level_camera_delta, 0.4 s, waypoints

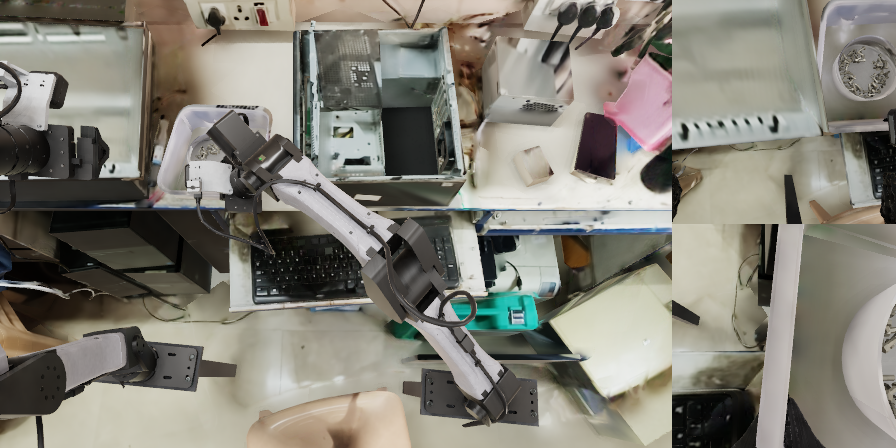R -195 828 328, -51 86 7, -6 -11 99, 5. L -366 598 306, 5 88 47, 100 -1 -8, 94. Camera 1009, 1 95 31, 100 -1 0

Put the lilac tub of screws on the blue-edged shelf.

R502500348499517499495 L500500500
